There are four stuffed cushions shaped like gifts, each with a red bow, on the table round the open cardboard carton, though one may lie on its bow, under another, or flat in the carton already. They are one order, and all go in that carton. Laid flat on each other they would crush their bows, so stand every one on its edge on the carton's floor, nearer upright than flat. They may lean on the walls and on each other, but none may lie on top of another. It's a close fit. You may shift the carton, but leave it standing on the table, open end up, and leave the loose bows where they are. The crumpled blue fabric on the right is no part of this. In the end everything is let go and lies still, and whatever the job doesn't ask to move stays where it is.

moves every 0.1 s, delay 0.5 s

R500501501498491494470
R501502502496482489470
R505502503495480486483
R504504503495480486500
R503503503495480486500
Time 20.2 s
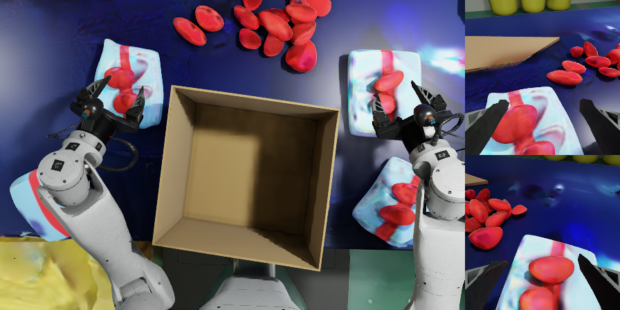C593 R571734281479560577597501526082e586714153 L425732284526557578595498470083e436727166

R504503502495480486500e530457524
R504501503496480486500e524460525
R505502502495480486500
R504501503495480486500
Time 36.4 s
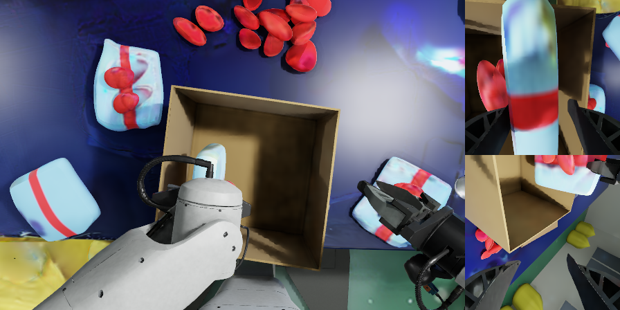C593 R541666235435553554436423499057e607652127 L473684227484599504402483512057e427588180

R502501500
R502501500
hold
hold
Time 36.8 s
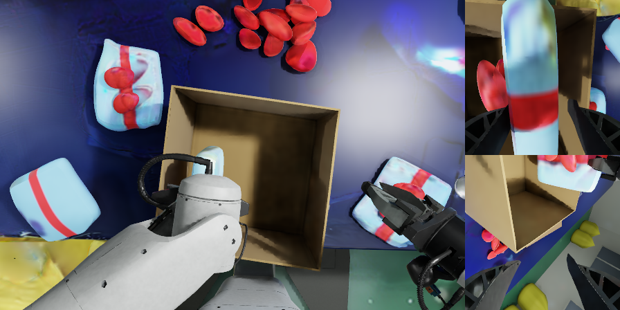C593 R543667234437556554435424502057e605651125 L472687226483598502402483512057e427589182

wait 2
R520507494494509500500 L494515499501500501490
R539514487488518500500 L489530498501500503490
R547516485486521500500 L489540495
R546516485485520500500 L493544496
R546516485485520500500 L495545496
R546516485485521500500 L496545496
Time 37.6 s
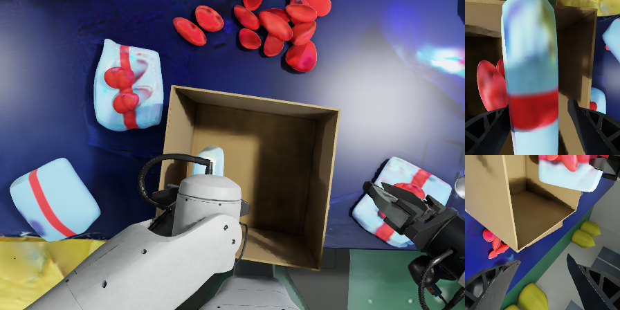C593 R544668234437556554435424503057e605651125 L472687226483599502402483512057e427589182

R543519486485521500500 L497542496e509515535
R540521487485520500500e491481500 L497539495e508517533
R531527489485520500500e496483504 L498533493
R523532492486520500500 L497528493
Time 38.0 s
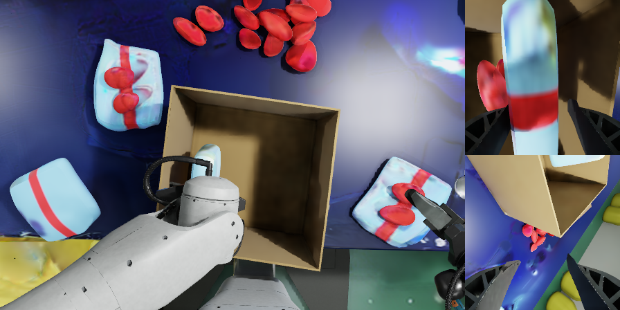C593 R564675228455569557441429539057e594642113 L470703226481598504402481511057e429591191

R512541493485519500500 L497523494499501501504
R506546494485519501500 L497520494
R499529497491510501500 L498511496
R497510498497502501500 L498504497500500501490
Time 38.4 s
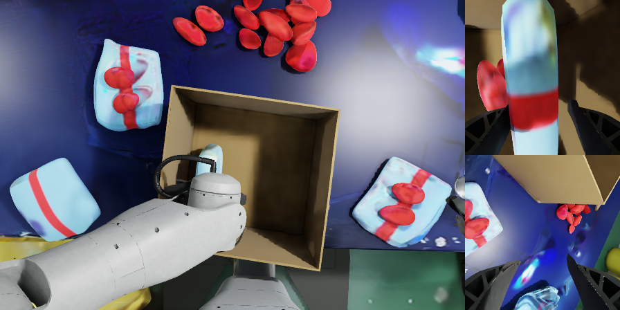C593 R582683223473581552458442569057e588633111 L470719226481598504402481511057e433596203

L498502498
L498501499e497503503
L498501499499500500504e496503503
L498501499
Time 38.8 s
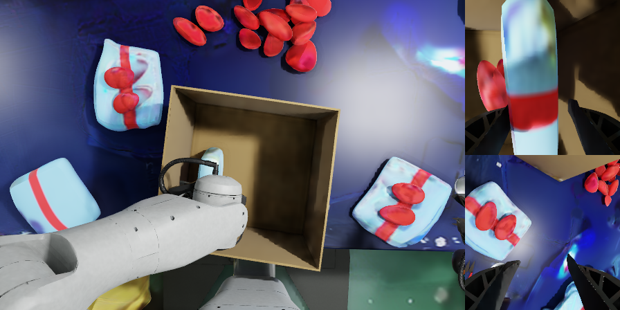C593 R588698221487590541480457588057e590626116 L469727224481598504403480512057e436599209

L498501499499499500490
L498501500
L498501500500500500504
L498501499
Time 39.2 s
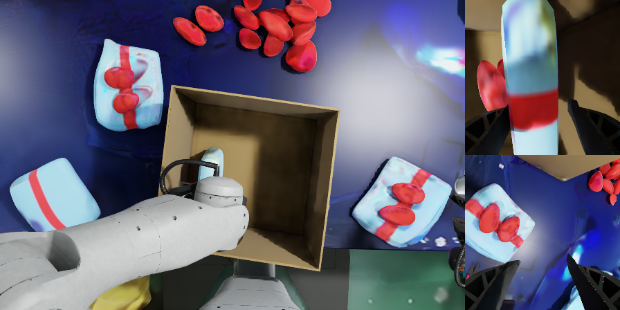C593 R588700221487591540481458589057e590625117 L469728224480598504403480512057e437600209

L498501500500500501490
hold
L499501500500500500504
hold
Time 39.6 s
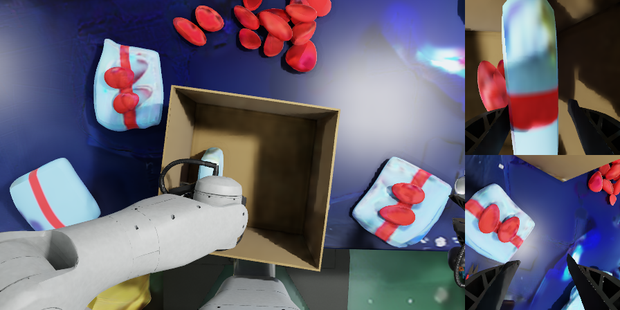C593 R588700221487591540481458589057e590625117 L469728224481598503403480512057e436600209

hold
R500521500493508500500 L498501500500500500517
R500542499487517500500 L498500500500500501516
R496552498485518500500 L492495500501499510509
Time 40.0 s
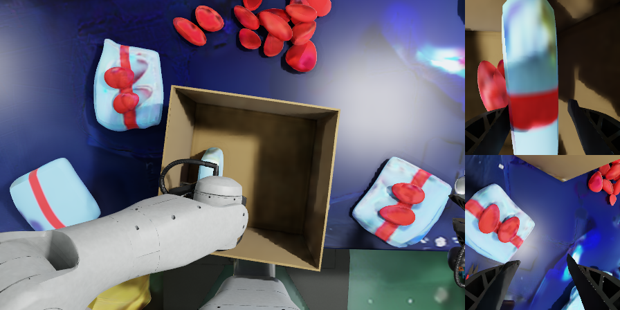C593 R588700221486591540481458589057e591625117 L469728224481598504403480512057e436600209

R497552497485518500500 L488489501502500518500
R497552497485518501500 L490486504504501521495
R499551498485519501500 L491485504504501521495
R499551499485519501500 L493489503503501517486
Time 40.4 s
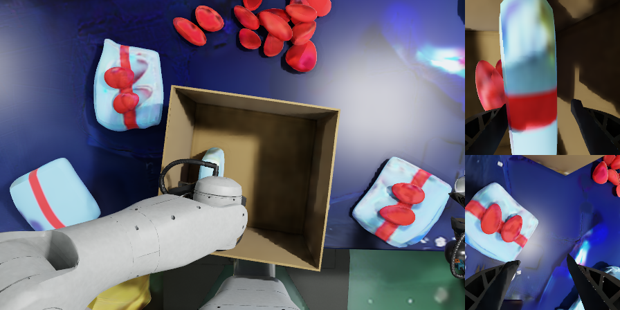C593 R589705221491593535490464593057e594625122 L469728224480598504403480512068e438600209

R499550499485520501500 L495493503502501513489
R499529500491511501500 L503480501501501506494e501497495
R500508501 L510466499500501500500e483487486
R502499502 L516456500500500493524
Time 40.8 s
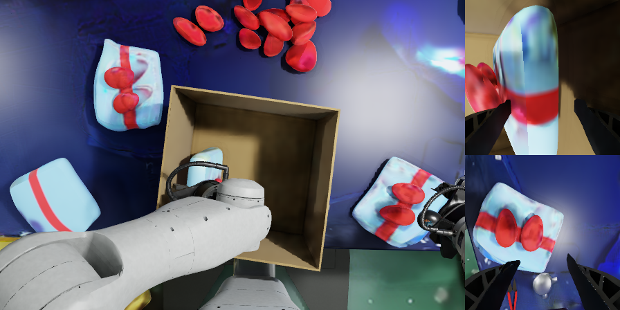C593 R588727220499599516518485597057e606628140 L463724224456590505411456510070e449599210

L517451501501500491525
L518445501500500488514
Re499495502 L520443501499500485500
Re499495502 L520441502500500484500e461487460
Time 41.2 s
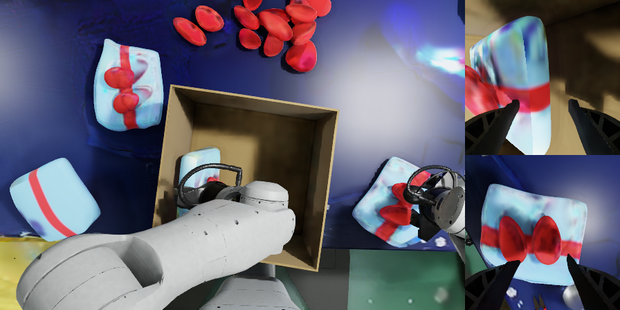C593 R587743219500600499538501593057e615640155 L462719224442581507419442510058e457600209

L520441501500500484500e470489458
L511463503502499491500
L503487504502499497500
hold
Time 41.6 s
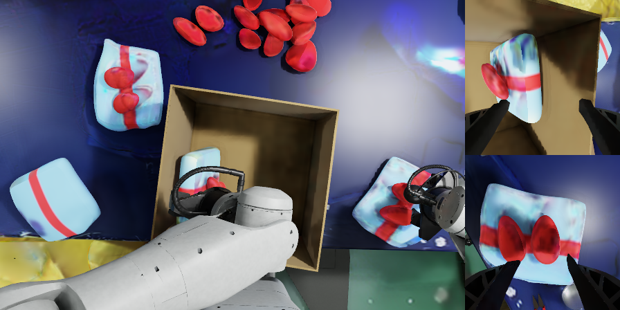C593 R588742220500600500538500593057e615640155 L469697223454589504412454512081e442592197

hold
hold
R501517503 L500499500500500500479
R501534505 L500499500500500500479
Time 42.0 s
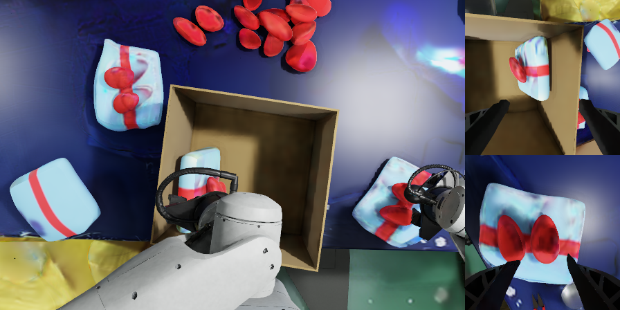C593 R588742220500600499538500593057e615639155 L475680223469595504406469512081e431588185

R498538501 L500499500500500500488e510494485
R499533499 Le513493481
R499527499 L499499502
R499522498
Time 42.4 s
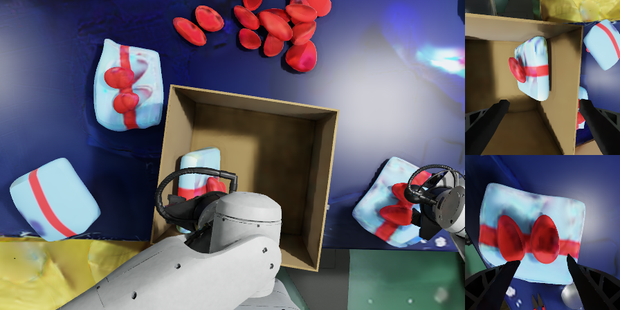C593 R588742220500600500538500593057e615639156 L475680223469595504406469511081e431588185

R499513497500499500460 Le511495485
R499506496500499500460 Le513494481
R499502497500500500460
R499502498500500500460
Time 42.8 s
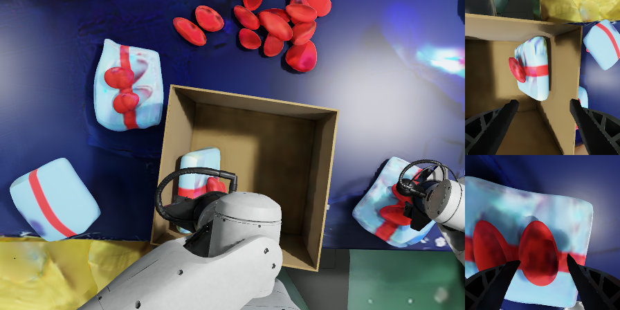C593 R588757222500600500538500593057e617648161 L474679223469595504406469511061e434587181

R499476498499501502460 L516480497503498490500
R499450498498503504460 L532459494506496480500e482498464
R501436504499505507490 L538447496509495476500e477501461
R499436504498506509490 L537447496509495477500
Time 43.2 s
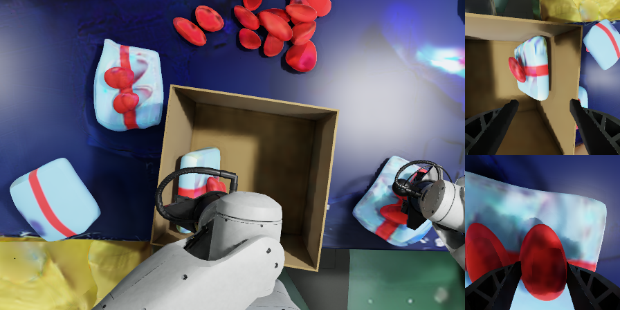C593 R588761222500600500537500593043e617650162 L475679223469595504406469511061e436586178

R501437504497507510490 L538448495509495477500
R501437505496508512490e490476489 L538448495509495477500
R503437505496509512490e490476493 L538448494509495477500
R504438503496510511490 L538447494508496477500
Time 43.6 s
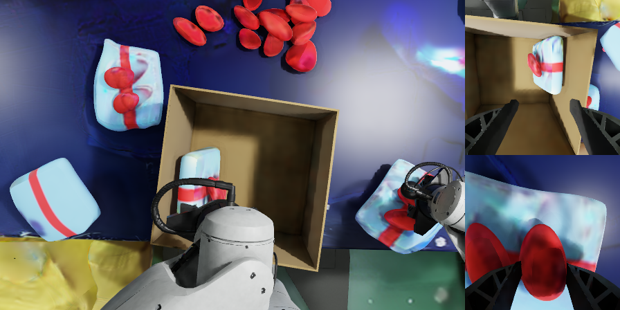C593 R588748220495600497541505591042e616643158 L483669222486599508401485506061e432586171

R502439503496510512490 L522468496505498487500
R500439504496509513490 L506490499502500496500
R493445506496509513490e485466508
R487451507495510512490e470443518
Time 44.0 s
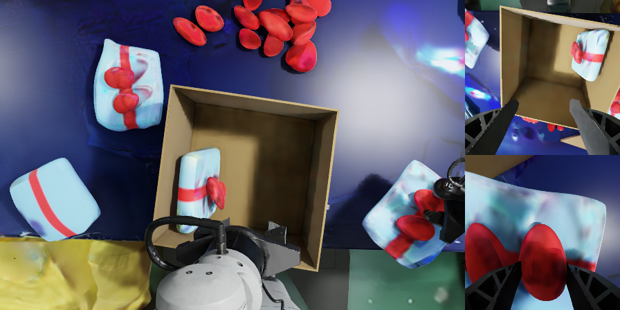C593 R586722220476597491548520585042e612632152 L498648220517596521402518497061e425587160

R478463508493509511490
R468471510493509511490
R456479512493509512490
R449484515494509513490e496494511
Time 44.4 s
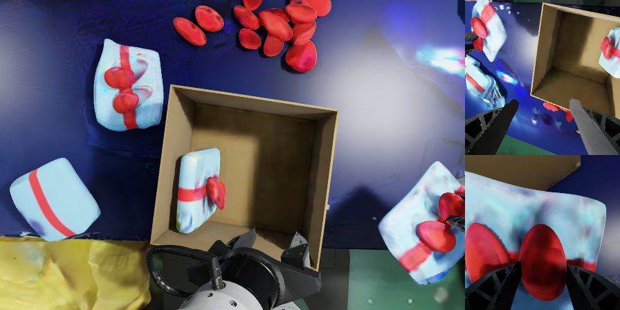C593 R585696220456589488553537576042e608625151 L506638219531591527406533495061e422589156

R443487515494508514490e500499510
R443488515494507513490
R441488515494507513490
R440488514494508513490
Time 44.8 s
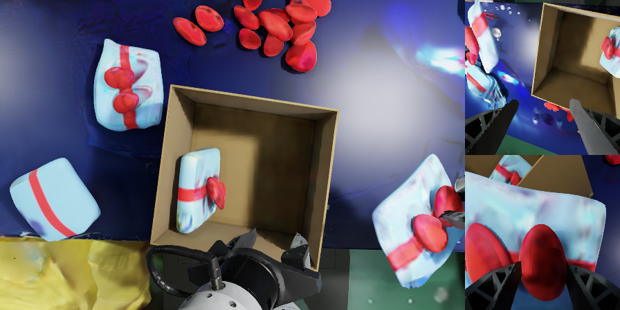C593 R575681224441580488555551566042e600609157 L506638219531591527406533496061e422589156

R441488514494507514490e492490517
R441488514494507514490e485483521
R467497506496504506490
R491502497
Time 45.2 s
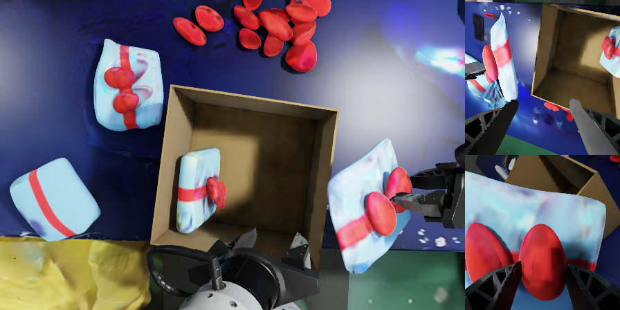C593 R549674232423564492552569551042e599608161 L506638219531591527406533496061e423589156

hold
hold
hold
L505513503501500501500
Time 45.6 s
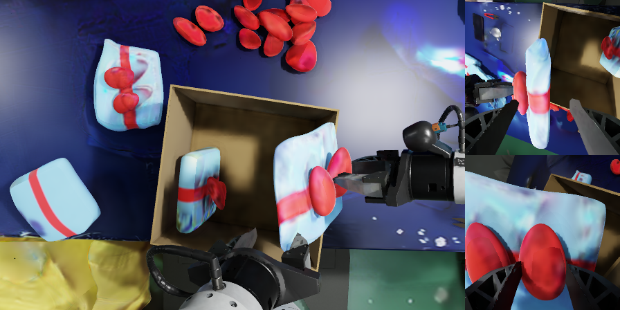C593 R526668238412548497543581539042e597606167 L506638219531591527406533496061e423588156

L509527507
Re490491504 L508532508
Re488488505 L507530508
L506525507500500501487
L505522506500500501487e505498512
L503513504500500501460e501499510
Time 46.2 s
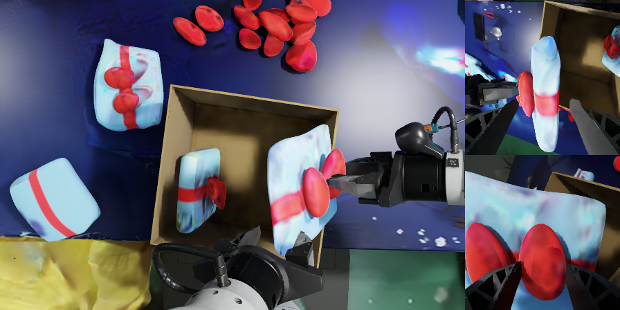C593 R525669237412548497543582539042e596605168 L508641220531591528406534496061e424588156

Re488490505 L502507500499501500460
Re489490505 L501502500500500500464
L501500500500500500471
R499498500 L501500500500500500471
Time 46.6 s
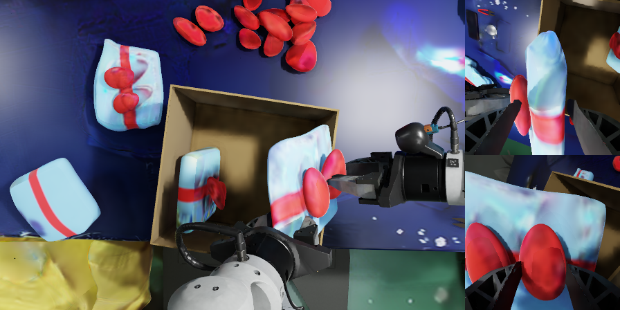C593 R525669237412548497543582539042e594603168 L511652224531591529406533497053e427587158

R499498500 L501500500500500500471
hold
R499499500500500501518
R500499500500500501518
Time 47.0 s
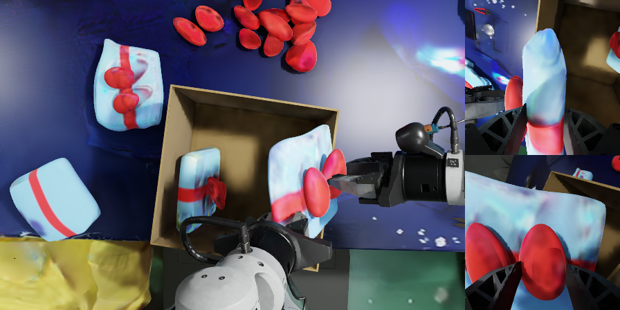C593 R526669237412548497543581539042e591601169 L511655224530591528405532497030e427586160

R502499501500500500515
R504502501e495496504
R510499501e497497501
R516496501
R524490502 L492497502496491502490
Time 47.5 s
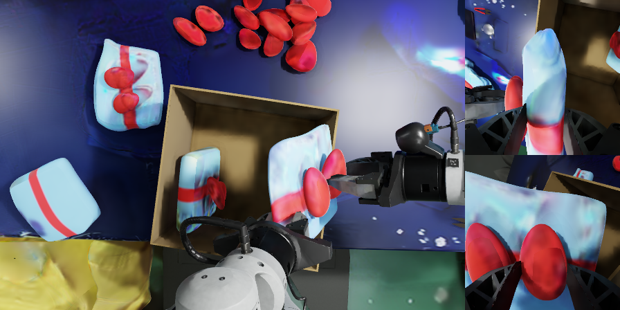C593 R525669237412547497543582539049e591601169 L511654224530591528405532497030e427586160

R531488503 L485493504492482503490
R529500508506499496523 L484489506491479504490
R524514511512496492523 L484489506491479504490
R519523511515495490513 L485492505491479504490
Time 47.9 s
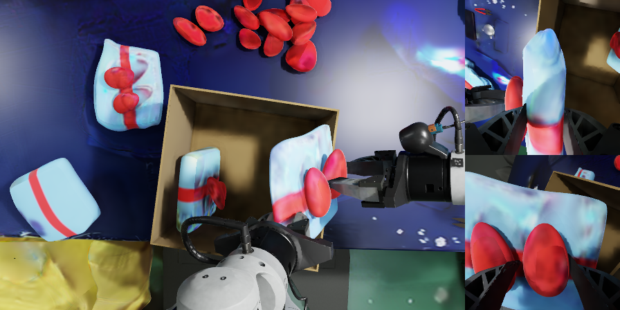C593 R527667237412547496542582539057e590600169 L511655224530591528405532497030e428586160

R515527513516494490500e516516499 L485495504491479504490
R509517507509496494500e514514499 L489502501491479504490
R503504503 L493507498491479504490
R503502502 L497516494491479505490
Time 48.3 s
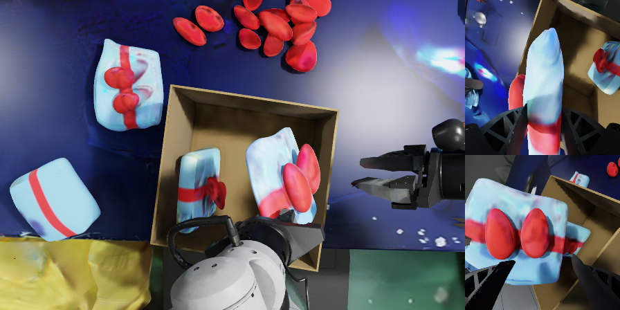C593 R537665239413550497543578545074e593603168 L505652225519596523408526470028e432585160

R503502502 L500522492491479505490
R503502501 L502529489490479505490e518499512
R503503501 L504533487490479505490e516500515
R502502501e505505498 L506535485490480504490
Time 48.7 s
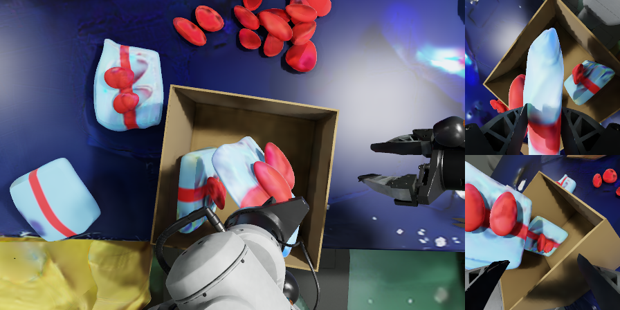C593 R541673242418557500546566560081e598607168 L500652225508599513422514439028e438584162

Re506506497 L505534485490480505490
L504533485490480505490
L504534486490479505490
L501520492494488503490e506502516
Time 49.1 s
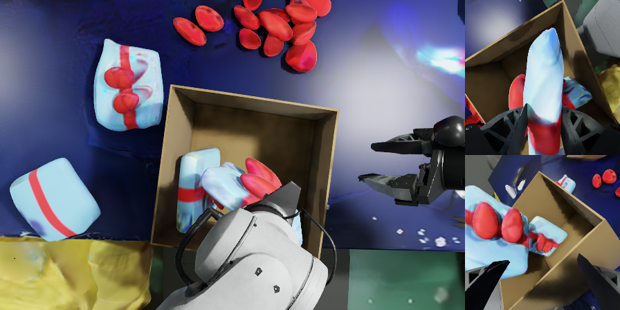C593 R541672242418558500546565560081e598607168 L501661221500600500445500416028e446584165

L498507498498498501490e497501510
hold
hold
hold
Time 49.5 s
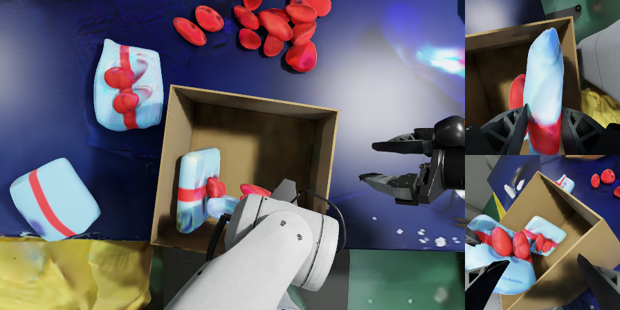C593 R542673242419558500547565560081e599608168 L504675215497599485474485405028e454584170

hold
hold
hold
L505512496502499501490
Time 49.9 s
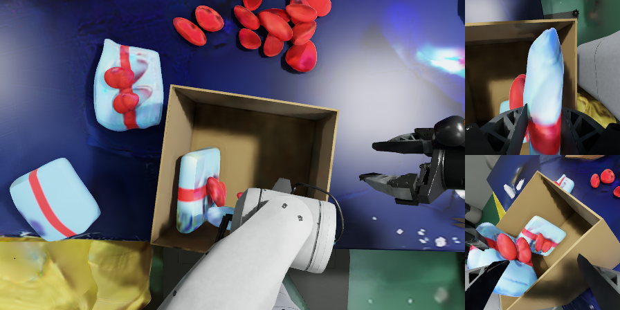C593 R542673242419558501547565560081e599608167 L504679213496598481480481404028e456585173

L510525492504499502490
L506531492503499503490
L502531495
L500531497e506503516
L499531497e504504520
L499531497
L499531497
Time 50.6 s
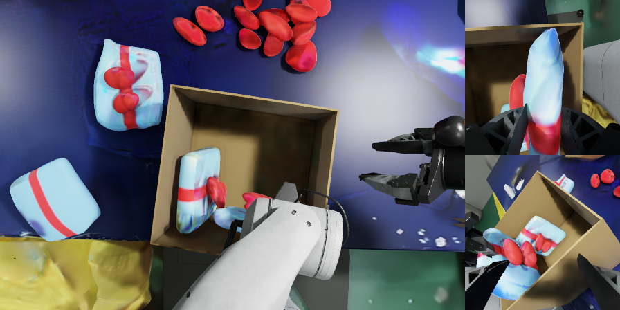C593 R542673242419558501547565560081e599608167 L507685212496599485481484403028e458585174

L499531497
L499531498e505508525
L498532499e503510529
L499532496
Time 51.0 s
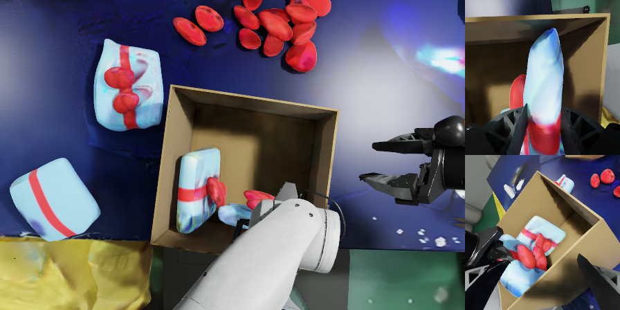C593 R542673242419558501547565560081e599608167 L507697212495599486482486403028e461587179

L499532496
L498532497e506515528
L498530498e502516531
L500527495
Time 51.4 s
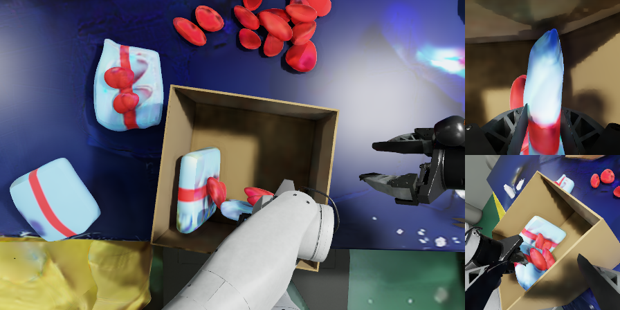C593 R542673242419558501547565560081e599608167 L507710212495599487482486403028e465590187

L499522497499500500504
L499519498e499514522
L499511499e495510518
L501504496
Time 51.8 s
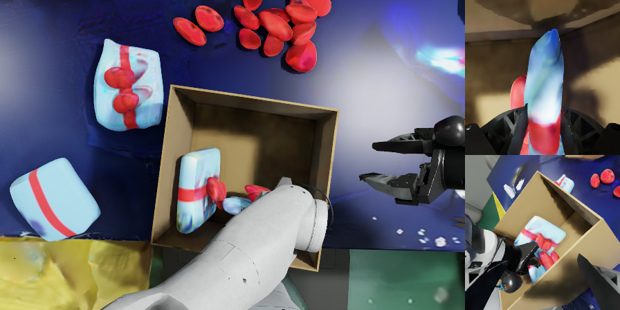C593 R542673242419558501547565560081e599608167 L507721212495599487482486403028e468594196

hold
hold
hold
L500499500500500500517
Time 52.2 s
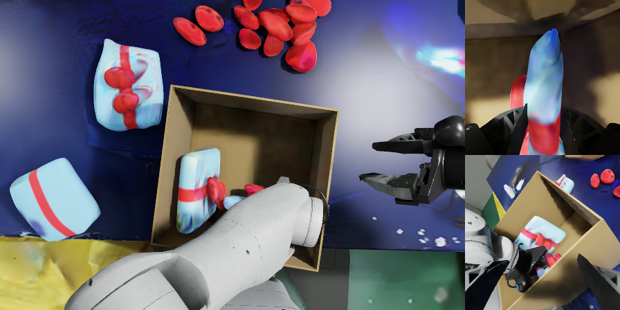C593 R542673242419558501547565560081e599608167 L507731212494599486482486403028e469600204

L500499500500500500517
L499493493488500502510
L497488486476500505500e484521533
L498488487476499504500e484526535
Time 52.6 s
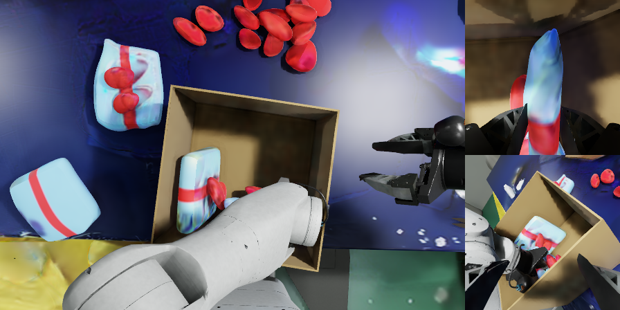C593 R542673242419558501547565560081e599608167 L507731211495599486482485403028e468601206

L500491481477498502500
L499492485483499503491
L499493490488499502491
L500479500495500501495e489499503
